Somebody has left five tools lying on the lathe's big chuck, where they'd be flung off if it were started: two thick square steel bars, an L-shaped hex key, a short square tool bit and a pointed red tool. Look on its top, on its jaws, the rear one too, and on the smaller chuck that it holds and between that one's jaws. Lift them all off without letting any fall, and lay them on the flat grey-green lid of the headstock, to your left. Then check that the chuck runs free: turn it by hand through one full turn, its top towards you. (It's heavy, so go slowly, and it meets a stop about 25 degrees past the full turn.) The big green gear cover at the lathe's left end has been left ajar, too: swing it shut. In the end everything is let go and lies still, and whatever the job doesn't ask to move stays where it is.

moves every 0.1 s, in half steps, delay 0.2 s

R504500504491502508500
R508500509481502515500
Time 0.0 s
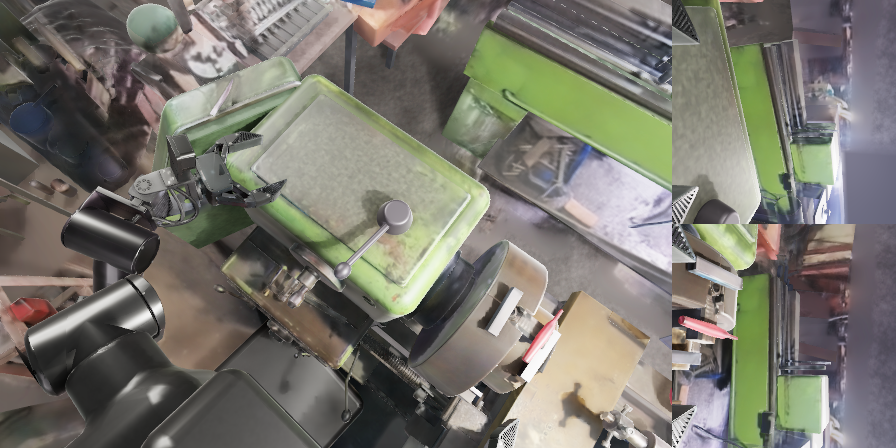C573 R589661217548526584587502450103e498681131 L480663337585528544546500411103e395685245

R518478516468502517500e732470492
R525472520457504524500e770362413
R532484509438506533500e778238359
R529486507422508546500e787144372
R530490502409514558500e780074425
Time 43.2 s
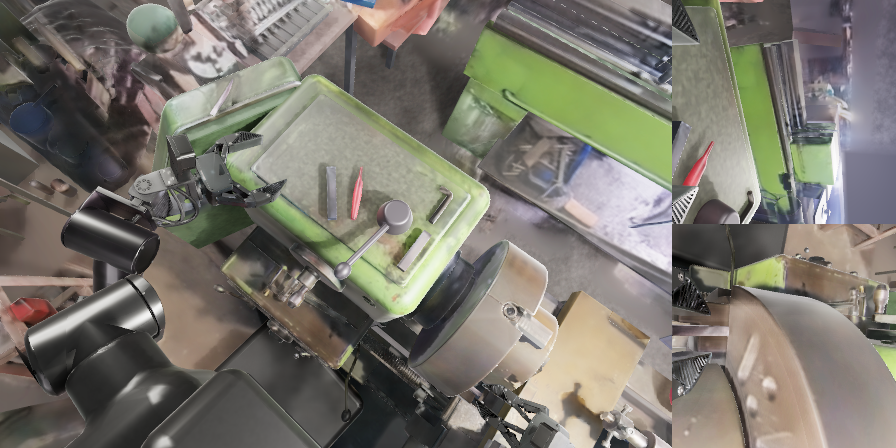C573 R584721220454576545561490579030e573624138 L480663337585528544546500411103e395685245

R481526510
R489514506
R494506500
hold
hold
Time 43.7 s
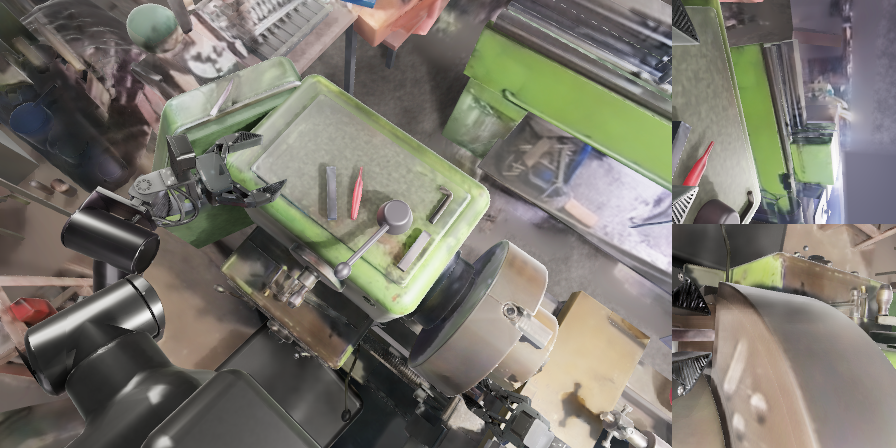C573 R580726222453576545561491579030e573626140 L480663337585528544546500411103e395685245

R500502500499500501471
R500502500499500501471
R500502500500500500480
R499500499500500500492
R500500497500500500492
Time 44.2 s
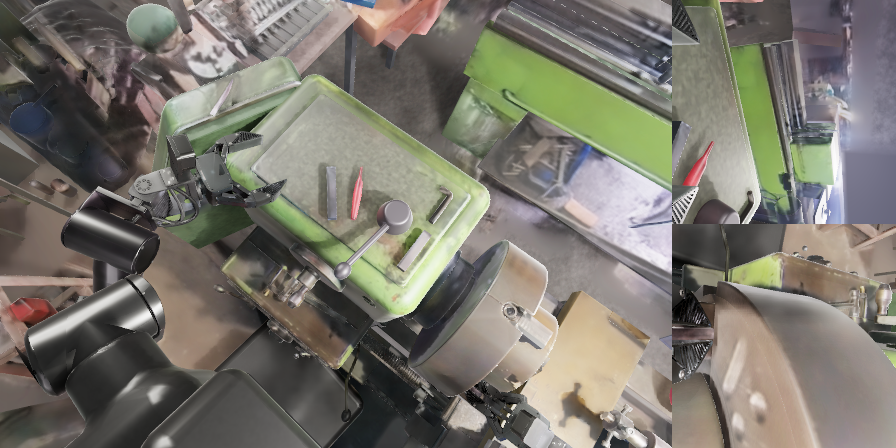C573 R580726222453576545561491579010e573625140 L480663337585528544546500411103e395685245

R501500499500500500492
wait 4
R504478496
R508454491
R518410492
R525380493
R531360501505502497492
R529356507505502497492
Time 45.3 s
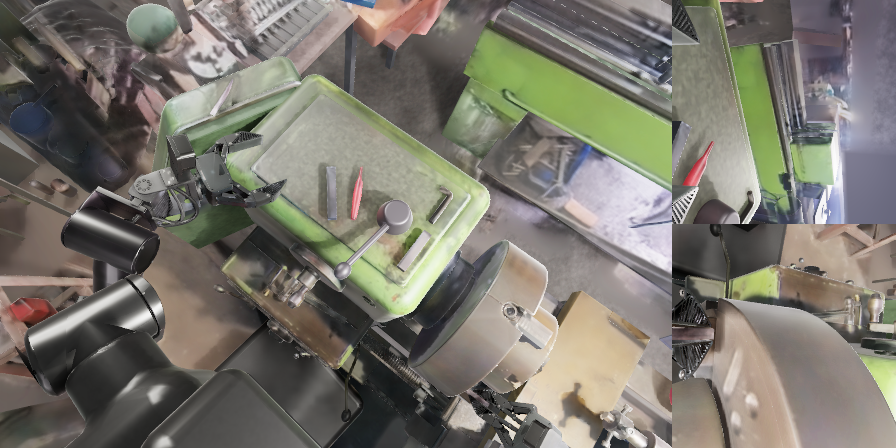C573 R582712217452577543561494579010e570621133 L480663337585528544546500411103e395685245

R519364533505506497492
R509374556504508498492
R490398587503508500492
R481424612501512499492
R465454627501512499492
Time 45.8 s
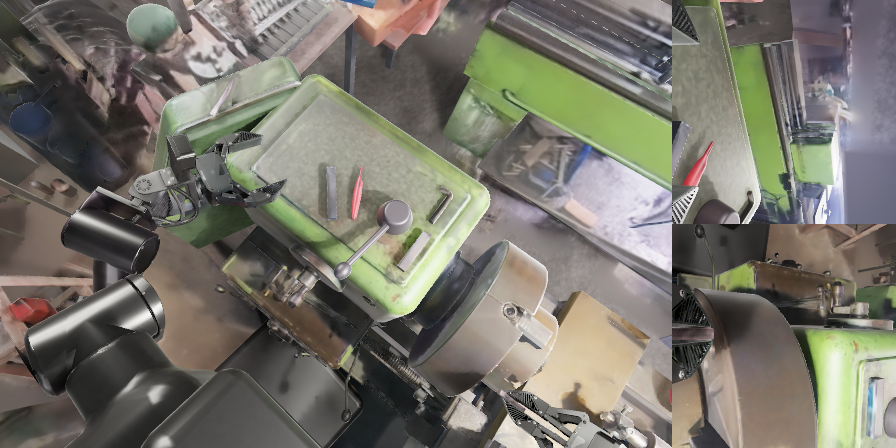C573 R585683226455576547567494574010e568615129 L480663337585528544546500411103e395685245

R461472631501512499492
R457486630500512500492
R457486630500510500492
R455490629499510501492
R457492630499514501492
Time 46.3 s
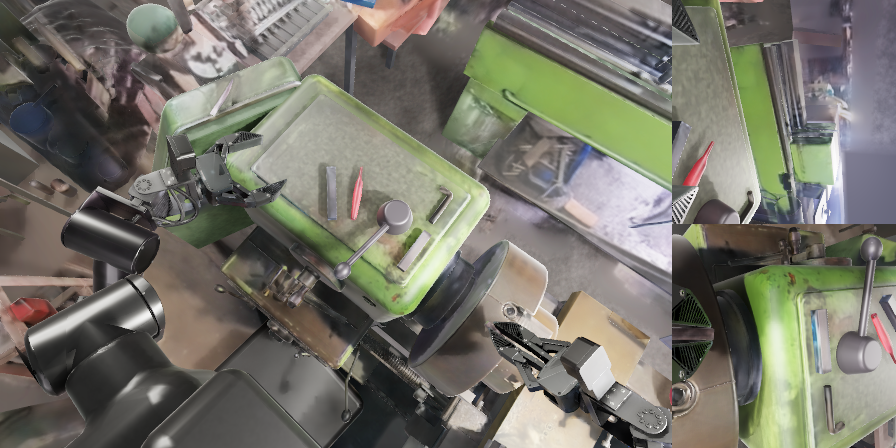C573 R577676259461576553577495564010e575609146 L480663337585528544546500411103e395685245

R458492629497514500492
R457492630499512499492
R457492633500512500492
R457492630499514501492
R457492630499514501492
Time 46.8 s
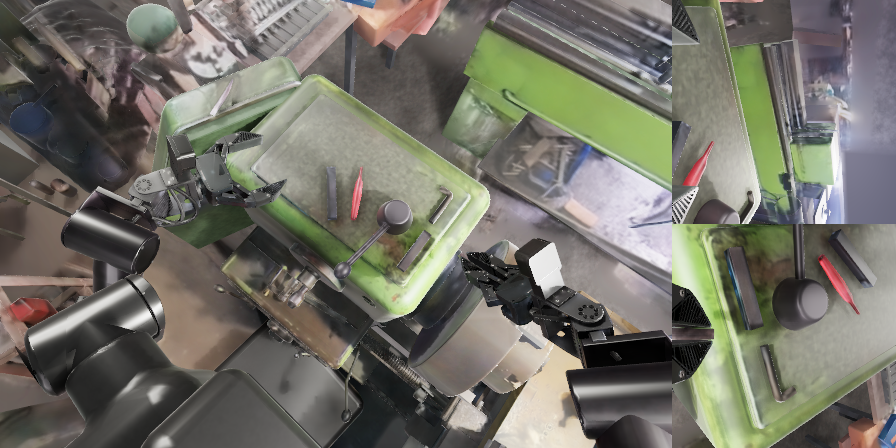C573 R567675292468576556586497552010e577605174 L480663337585528544546500411103e395685245

R455492632499514501492
R458494626499514501492
R459492621500512503492
R468512597501510501491
R473532575500508500491
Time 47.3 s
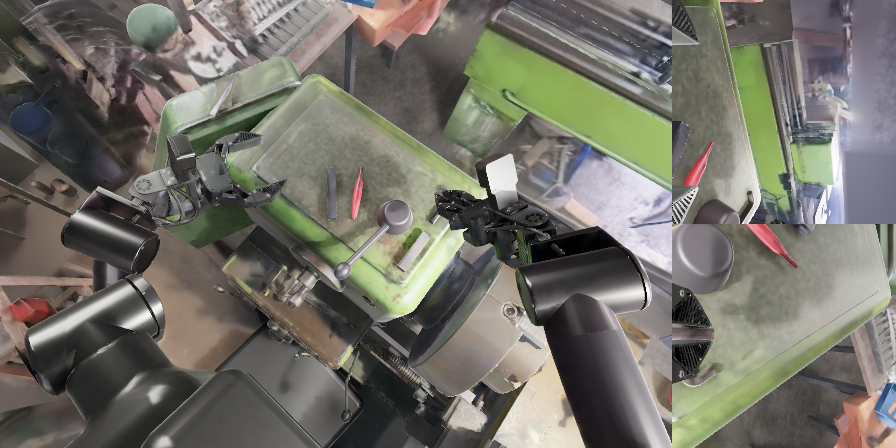C573 R558674324475577559592500539010e570606203 L480663337585528544546500411103e395685245

R481560542
R487576523500502500491
R498570506
R494552500
R495522503e500524500
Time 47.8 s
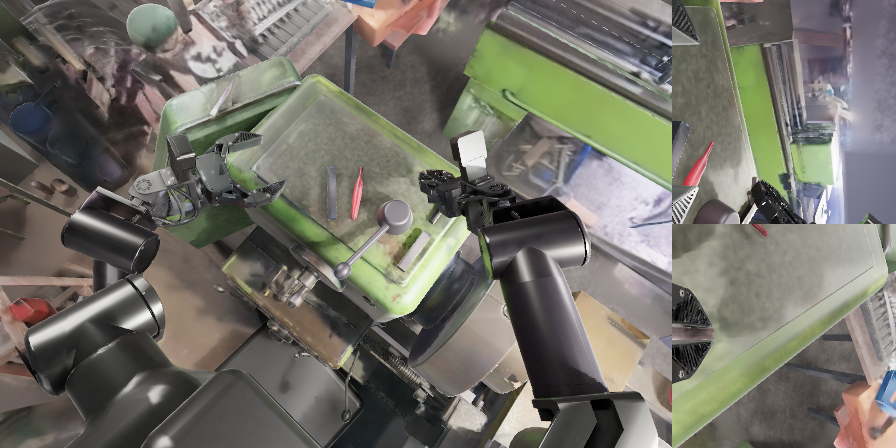C573 R555688334478577560594500535010e563613216 L480663337585528544546500411103e395685245

R495506503e500516500
R490494505
R497494503
R499496501
R499496501
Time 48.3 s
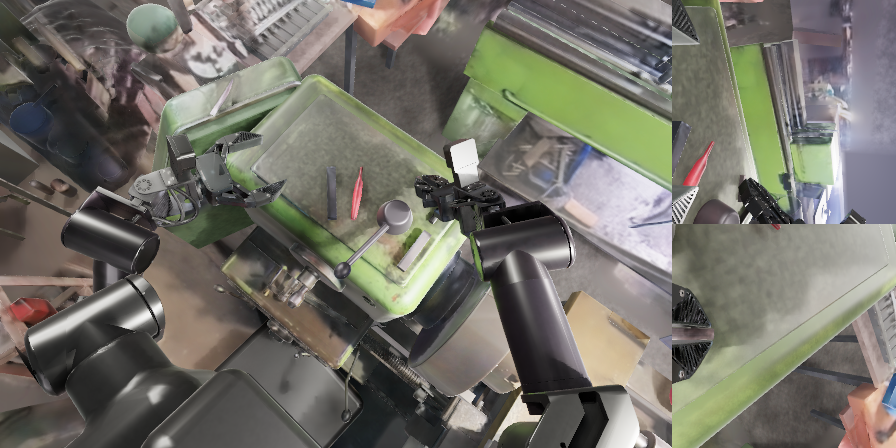C573 R554691335478577560594500535010e563617216 L480663337585528544546500411103e395685245

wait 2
R500498500500500500519
R500498500500500500519
R500488500500500500516
R500478500500500500507
R500458503
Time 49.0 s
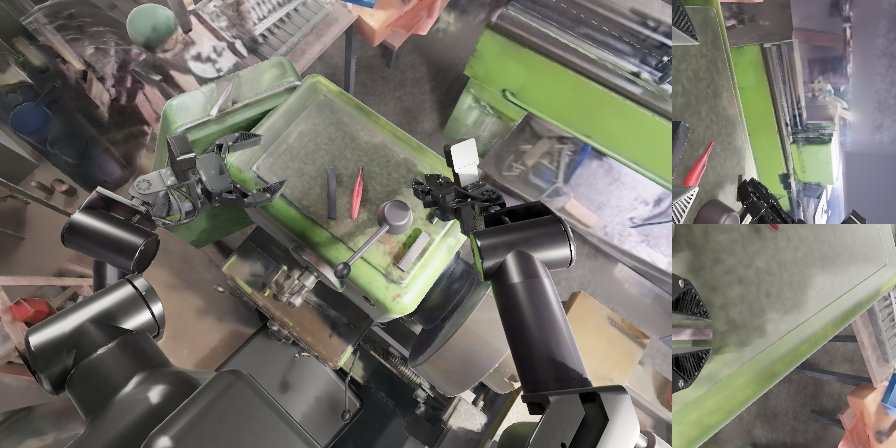C573 R554691335477577560594500535027e563616216 L480663337585528544546500411103e395685245

R500448503
R500450503
R500462500
R499480499
R497492500
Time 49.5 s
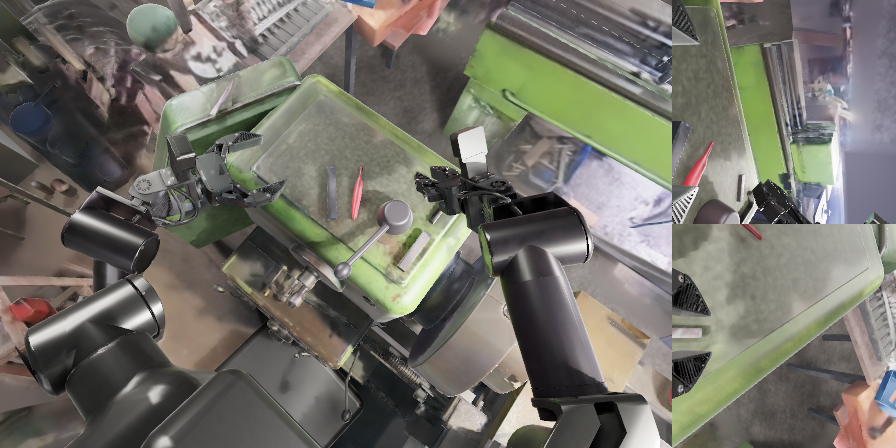C573 R555681335478577560594500535028e563612216 L480663337585528544546500411103e395685245

hold
hold
R500476500499500501472
R500450500499502501472
R506408500499510501482
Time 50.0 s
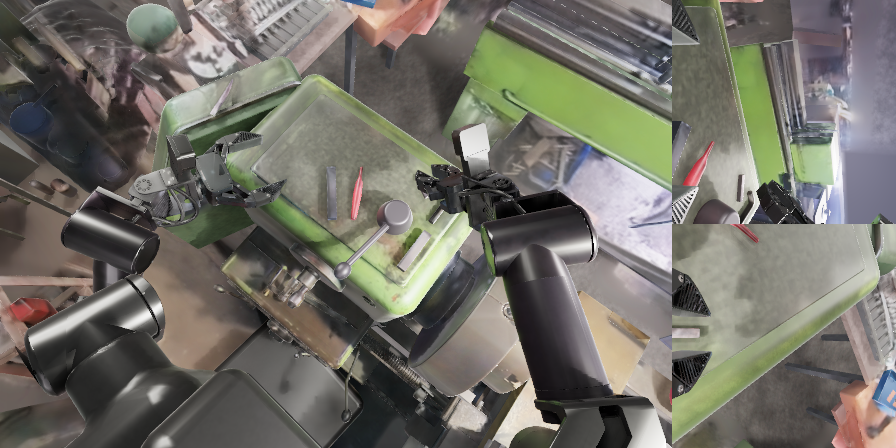C573 R554679334477577559594501535019e563608215 L480663337585528544546500411103e395685245

R508382494496514504500
R526386477495518506500
R540408458491524508500
R564458428489528509500
R577492413491528510500
